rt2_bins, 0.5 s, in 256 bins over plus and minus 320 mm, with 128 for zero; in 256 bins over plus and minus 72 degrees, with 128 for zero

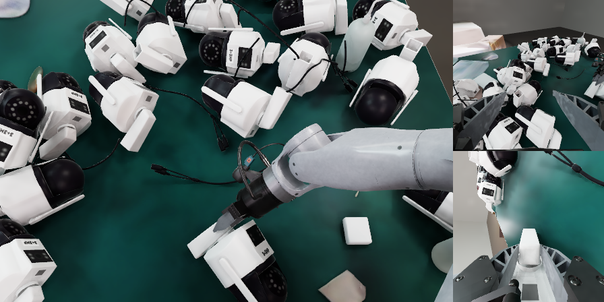R 286 -45 72, -28 72 -64, 41 -52 -75, 30. L 262 403 312, 77 -31 -55, -39 -92 -3, 83. Camera 95 -36 816, 44 -5 -90, -11 -99 0

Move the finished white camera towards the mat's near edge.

0 128 128 128 128 127 128 38 128 128 128 128 128 128 0
